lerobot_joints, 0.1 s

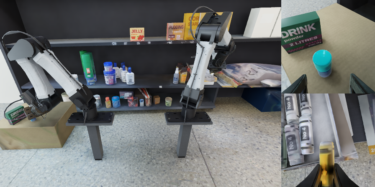R joints -43 102 73 -30 -19 -30, 358 -485 121, 58 -9 -81, -13 -99 1, 16. L joints 82 125 24 69 25 16, 121 594 -26, 52 71 -48, 80 -60 -2, 51. Camera -556 -1 439, 89 -1 -46, -1 -100 0
{"right_j1.pos": -43.0, "right_j2.pos": 101.6, "right_j3.pos": 72.5, "right_j4.pos": -30.0, "right_j5.pos": -19.4, "right_j6.pos": -30.1, "right_grip.pos": 16, "left_j1.pos": 82.3, "left_j2.pos": 125.2, "left_j3.pos": 24.2, "left_j4.pos": 69.4, "left_j5.pos": 25.1, "left_j6.pos": 16.0, "left_grip.pos": 52}

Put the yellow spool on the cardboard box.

{"right_j1.pos": -45.0, "right_j2.pos": 90.9, "right_j3.pos": 64.0, "right_j4.pos": -30.4, "right_j5.pos": -22.3, "right_j6.pos": -33.3, "right_grip.pos": 9, "left_j1.pos": 83.2, "left_j2.pos": 116.8, "left_j3.pos": 22.4, "left_j4.pos": 54.3, "left_j5.pos": 31.2, "left_j6.pos": 24.0, "left_grip.pos": 52}
